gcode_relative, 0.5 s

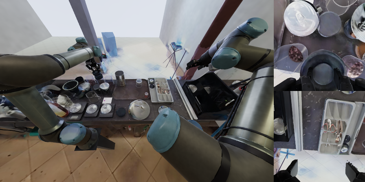R 377 -443 422, 47 0 -88, -2 100 -1, 88. L 628 432 222, 0 -1 -100, -16 99 -1, 42. Camera -115 -1 755, 64 -3 -77, -3 -100 2

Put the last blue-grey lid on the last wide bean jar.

T2 G91 G1 X20.2 Y111.9 Z-23.7 A0.0 B-0.1 C-7.9 S2.1
